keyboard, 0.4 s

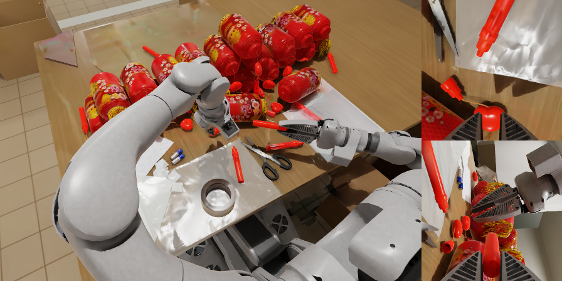R 229 633 508, -96 5 28, -3 -100 8, 20. L 16 673 533, 7 93 36, -80 27 -54, 20. Camera 749, 0 81 58, 100 0 0

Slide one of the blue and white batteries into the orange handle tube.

R> x20 L> a20 r1 s8 i1 e10 j4
